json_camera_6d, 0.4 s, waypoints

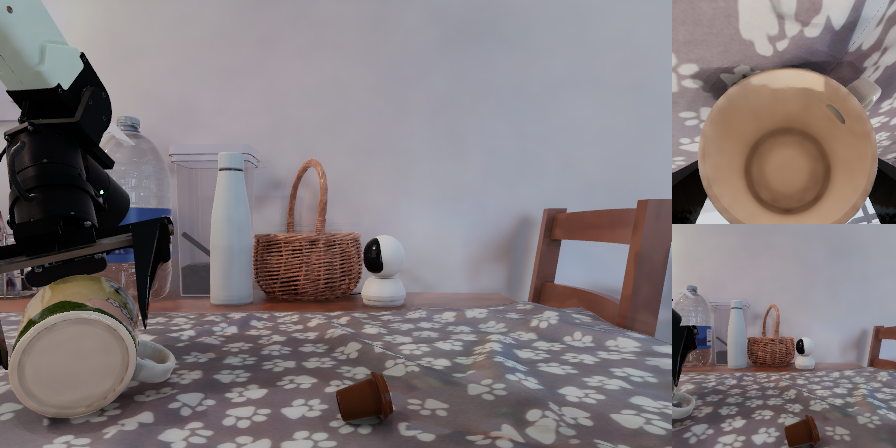R -187 77 323, 43 77 -47, 87 -22 44, 86. Camera 131, -1 -100 0
{"arm": {"position": [-0.187, 0.077, 0.323], "rotation": [-0.235, 0.603, 0.763, 0.871, -0.217, 0.440], "gripper": 0.086}}

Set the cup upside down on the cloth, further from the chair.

{"arm": {"position": [-0.188, 0.080, 0.324], "rotation": [-0.253, 0.551, 0.795, 0.881, -0.208, 0.424], "gripper": 0.086}}
